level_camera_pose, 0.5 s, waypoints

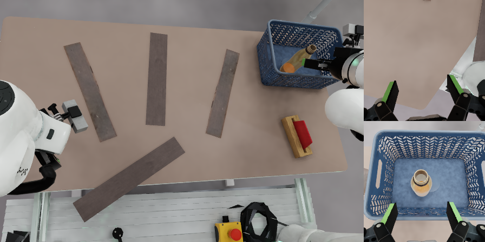R 598 684 474, -3 81 59, 100 0 5, 87. L -208 752 158, 0 100 0, 59 0 -81, 87. Camera 857, 19 93 32, 98 -20 0
R650671368497581559600500505087 L448688289500600500559500419087

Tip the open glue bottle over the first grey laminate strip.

R649685382497575566600499505048
